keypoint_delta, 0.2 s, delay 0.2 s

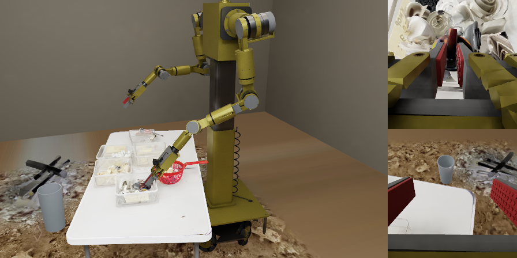R -484 656 2272, -71 69 -15, -25 -5 97, 83. L -222 813 1473, -63 76 -15, -23 0 97, 12. Base. Camera 884, 0 34 94, 100 0 0

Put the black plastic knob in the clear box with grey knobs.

R500500500500500500500500500 L501501499492501538510500463
